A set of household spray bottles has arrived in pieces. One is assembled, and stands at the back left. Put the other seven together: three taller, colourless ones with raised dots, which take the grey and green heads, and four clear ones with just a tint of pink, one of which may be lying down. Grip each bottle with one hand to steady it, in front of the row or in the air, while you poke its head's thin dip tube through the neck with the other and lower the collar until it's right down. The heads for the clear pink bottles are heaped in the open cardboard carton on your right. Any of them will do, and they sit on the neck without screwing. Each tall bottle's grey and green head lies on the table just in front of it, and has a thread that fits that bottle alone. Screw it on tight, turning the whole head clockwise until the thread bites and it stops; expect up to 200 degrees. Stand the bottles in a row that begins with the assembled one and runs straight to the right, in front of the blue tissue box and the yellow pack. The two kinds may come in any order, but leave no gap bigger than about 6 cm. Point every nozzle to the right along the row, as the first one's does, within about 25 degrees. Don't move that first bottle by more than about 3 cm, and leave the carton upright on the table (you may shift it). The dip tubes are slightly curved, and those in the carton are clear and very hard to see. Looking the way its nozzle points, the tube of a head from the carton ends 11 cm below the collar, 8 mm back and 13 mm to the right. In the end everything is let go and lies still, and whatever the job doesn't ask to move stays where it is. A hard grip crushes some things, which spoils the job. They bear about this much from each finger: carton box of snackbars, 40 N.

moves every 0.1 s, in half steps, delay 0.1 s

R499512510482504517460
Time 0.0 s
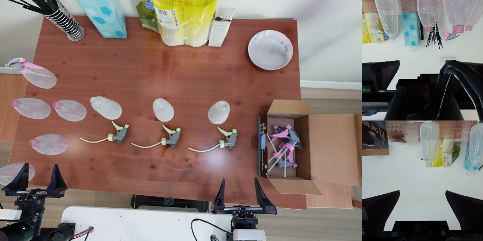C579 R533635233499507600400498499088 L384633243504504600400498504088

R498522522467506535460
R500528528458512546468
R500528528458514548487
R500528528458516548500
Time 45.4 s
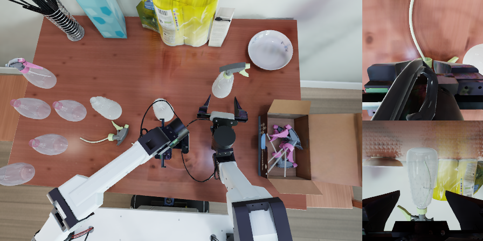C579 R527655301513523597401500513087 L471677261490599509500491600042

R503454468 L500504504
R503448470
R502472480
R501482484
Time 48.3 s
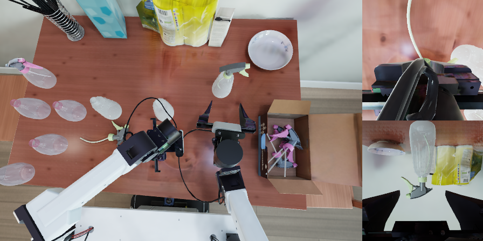C579 R524638289510525596401500511087 L468659259498599515493485599028

R387530482500460500500 L480372478534478453490
R393528483500462498500 L478376478532478453490
R391530480500460498500 L476374478532478451490
R391528478500460498500 L476372478530480450490
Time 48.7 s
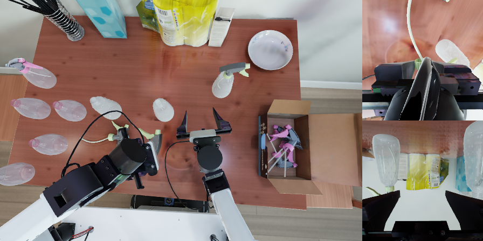C579 R503645285487527595401499487087 L462636253521591535475471592028

R391528478500460500500 L476370476529480448490
R391528478500460500500 L472368475525480446490
R391528480500460500500 L470368475525480446490
R431516488502474500500 L470368473523482444490
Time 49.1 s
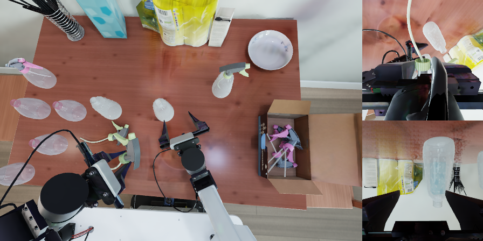C579 R483652281464529589407499463087 L456613248542574553454467583028

R472504494502488500500 L470370473523484444490
R498494502 L468368473521486442490
R498496500 L468366473519486441490
L466364471517488441490
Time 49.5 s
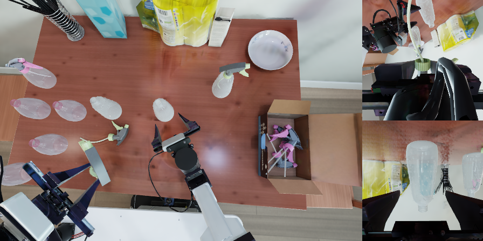C579 R477653280457528586410498456087 L451591243557550565437475574028

L465364469517488439490
L463362469518490437490
L461360468518490437490
L472406479512494459490
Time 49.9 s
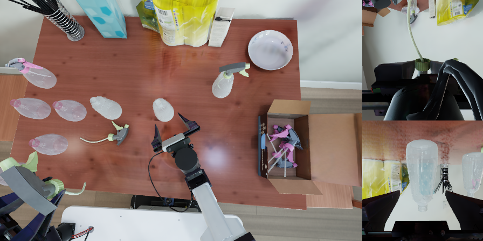C579 R477653280457528586410499456087 L445569238565521573427493568028

L483452490508496479490
L492482495503498492490
L494490497
L492488495
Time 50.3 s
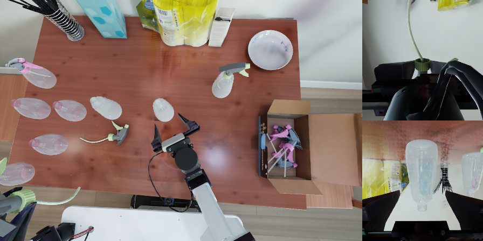C579 R477653280457528586411499455087 L443561236566511574425499566028

L490486495505500494490
L494488497
L498494500
hold
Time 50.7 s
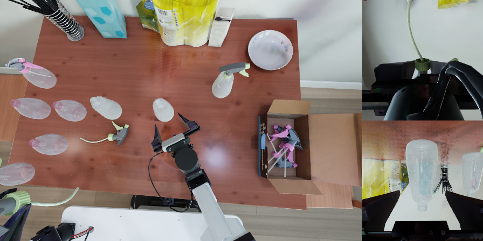C579 R477653280457528586411499455087 L442560236566509575425500566028

hold
R492522519
R483542537
R488534527
R488526523
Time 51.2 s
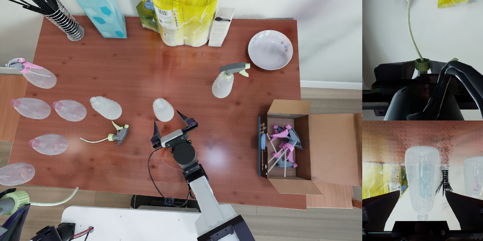C579 R475658284457529586411499455087 L442560236566508575425500566028

R486524527
R486534527
R491518515
R493514513
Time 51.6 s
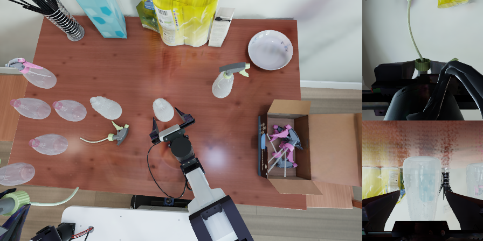C579 R473663288457528586411499455087 L442560236566508575425500566028

R493514513
R493520513
R495514510
R495510508
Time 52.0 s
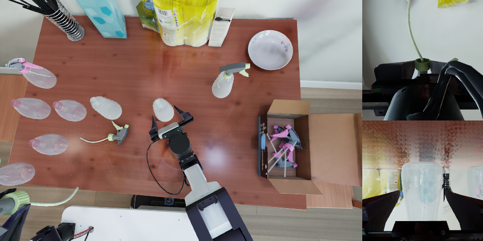C579 R472665291457528586411499455087 L442560236566508575425500566028

R495512508
R495514510
R495514510
R497510508
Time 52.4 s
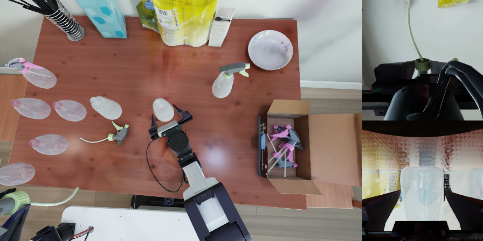C579 R471667292457528586411499455087 L442560236566508575425500566028

R500506504
hold
hold
R498504500
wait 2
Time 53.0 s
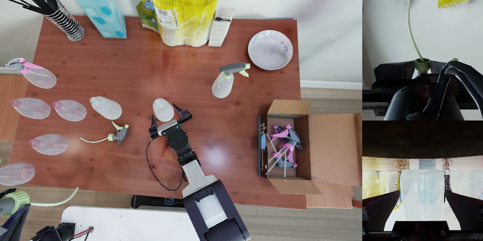C579 R471668293457528586411499455087 L442560236566508575425500566028

hold
R500502500500500498460
R500500500500500498460
R500500498500500500460
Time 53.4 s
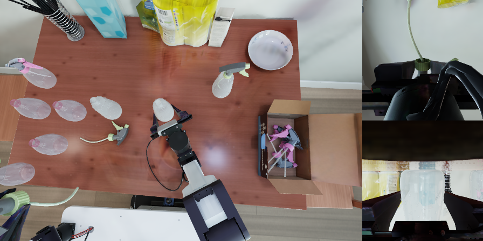C579 R471668293457528586411499455073 L442560236566508575425500566028

R500500498500500500460
R500500500500500500460
R500500500500500500460
R498472498
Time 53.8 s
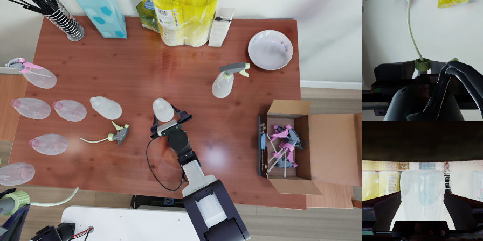C579 R471668293457528586411499455072 L442560236566508575425500566028

R498444496
R492430475502498500490
R488442455500496500490
R488460453498496500490
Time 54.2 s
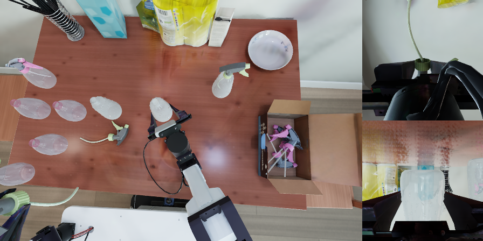C579 R470658290455527585411499454072 L442560236566508575425500566028

R488462451498494500490
R487460447500494500490
R483458438500494500490
R490470459
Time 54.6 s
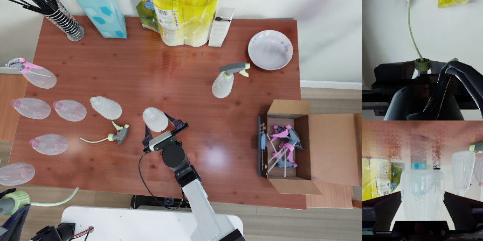C579 R466651279451528583414500449072 L442560236566508575425500566028

R491472461500498502490 L508502503
R490468451500496502490 L517502508
R483456438500492502490 L521502510498500500490
R489468461 L515502507
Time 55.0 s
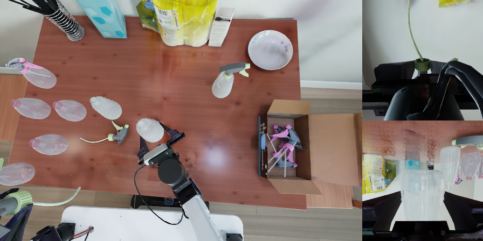C579 R464645269448528581416500446072 L444560236566508574425500567028

R491472461498498500490 L513500507
R490470451498496500490 L513496507
R483458442500494502490 L517498510
R490470459 L513498507
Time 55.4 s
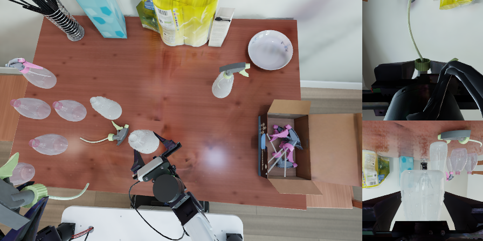C579 R461638260444528578419500442072 L447561238566510574425500567028

R493478467500498500490 L512496505
R497480470 L510496505
R494478471500498500490 L510496505
R496480478 L508496505
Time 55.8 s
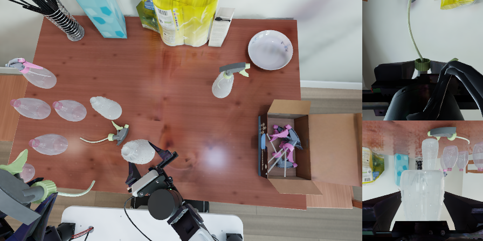C579 R459634252442528576421500439072 L450562239566510574425500567028

R497484484 L506496505
R497486486500500502490 L504496502
R499486488 L504496502
R499486490 L504496502498498498490
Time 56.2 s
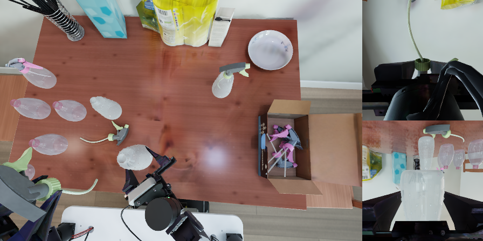C579 R458631249441528576421500438072 L451562240566510574425500567028

R499488490 L504496502
R499488490500500502490 L502498502
R501488494
R502492498
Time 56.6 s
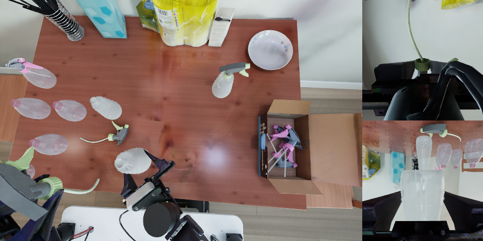C579 R457630246440528575422500438072 L452561240566510574425501566028

R500494500
R500494500
R500494500
R502494502
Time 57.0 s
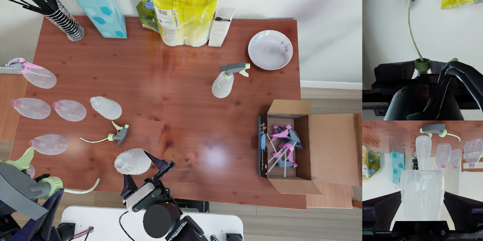C579 R457630246440528575422500437072 L452562240566510575425501566028

R502494502
R502494502
R502496502
hold
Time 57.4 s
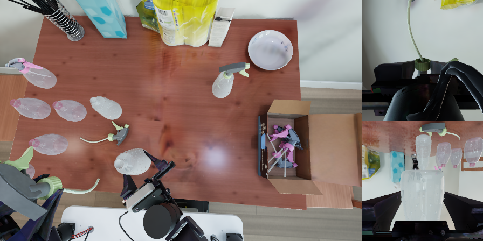C579 R457629246440527575422499437072 L452561240566510575425501566028

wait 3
L519506514
L536512529
L543518536502500498490
L539516534
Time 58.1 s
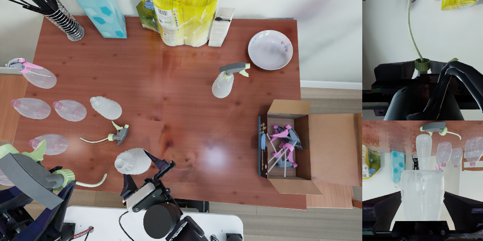C579 R457629246440527575422499438072 L456563244565511575424501565028

L524522522
L513532513
L499542512
L491548515
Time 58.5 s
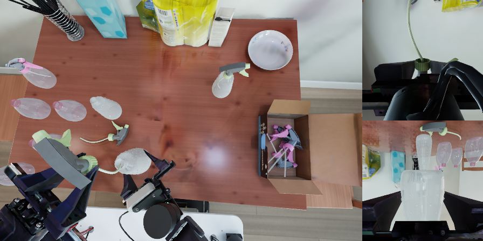C579 R457629246440527575422499438072 L460569248565510575424501565028

L487556515
L489560511
L496562504
L502562498
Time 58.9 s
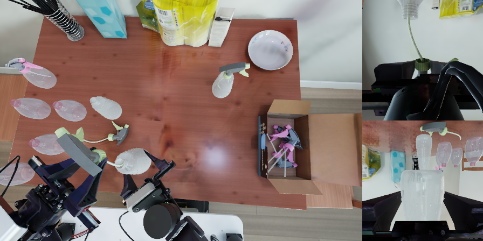C579 R457629246440527575422499438072 L458582250565510575424502565028

L507556489
L510550483
L507526489
L507516491
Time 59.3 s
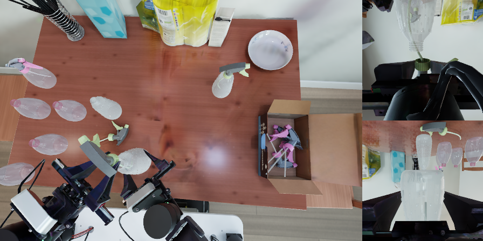C579 R457629246440527575422499438072 L459593248566510575425502566028

L509516487
L509526487
L505524490
L502514496
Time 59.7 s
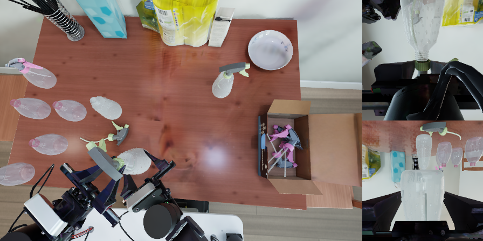C579 R457629246440527575422499438072 L460597246566509575425501566028

L502514498
L502518498
L502524498
L502528498
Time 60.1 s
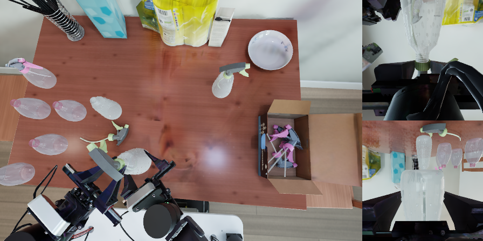C579 R458630246440528575422500438072 L460598246565507576424502565028

R498494502 L502532498
R498494502 L502536498497502506490
R500492502 L502534498497502508490
R504494504 L500522498497502506490
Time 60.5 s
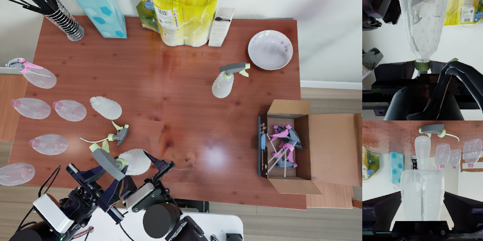C579 R457630246439528574422500437072 L460600246565506576424502565028

R504496504 L500520498497502506490
R502496504 L500520498495502506490
R502496504 L500520498495500506490
R502496502 L500520500495500508490
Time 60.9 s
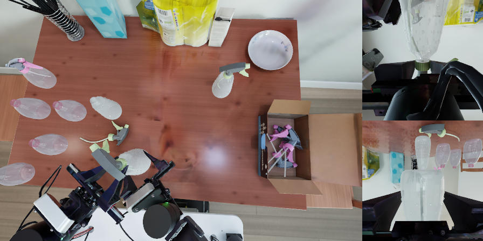C579 R457630246439528574422500437072 L460600246565505575424502565028

R502496502 L500518498497500506490
R502496502 L502516498497502506490
R502496504 L502514498
R502496504 L502512498
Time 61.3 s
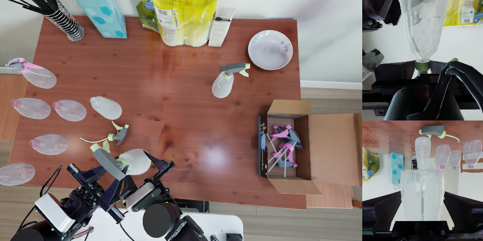C579 R457630246440529574422500437072 L460601246565506576424502565028

R502496502 L502510500
R502494502 L502510500
R502494502 L500508500
R502492502 L500508500
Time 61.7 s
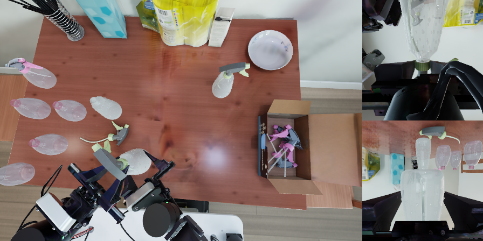C579 R457631246440529574422500437072 L460602246566507575425502566028

R500492502 L500506500
R500494502 L498506500
R500494502 L498506500
R500494502 L498506500
R500494502 L498506502
R500494502 L498506502
R500494502 L500506502
R500494502 L500506500
R500494502 L498504500
R500494502 L498504500
R502496502 L498506502
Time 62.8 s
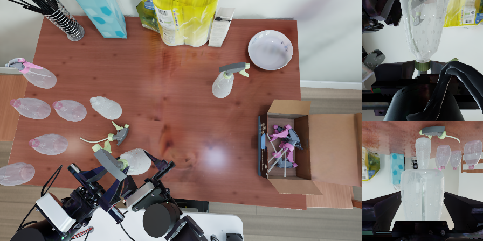C579 R457631246440529574422500437072 L461602245566507574425502566028

R502496502 L498508502
L498508502
L498508502
L498508502
R500498500500484500490 L498508502498514502490
R498498500500466500490 L498508500498532502490
R498500498500456500490 L498510498498542502490
R498502496500454500490 L498510498498544502490
